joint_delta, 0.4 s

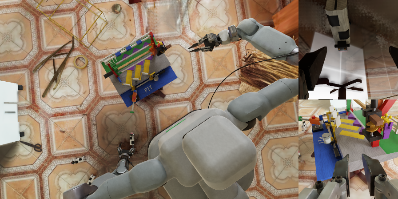R joints -17 -4 -47 96 70 21 -59, 373 -284 456, 30 88 -37, 94 -33 -3, 18. L joints -4 -13 135 -105 129 26 26, 112 353 113, 40 -29 -87, 61 79 2, 78. Camera 223 91 1533, 4 -3 -100, -56 -83 0

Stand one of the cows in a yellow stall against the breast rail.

L620449447535483561554500
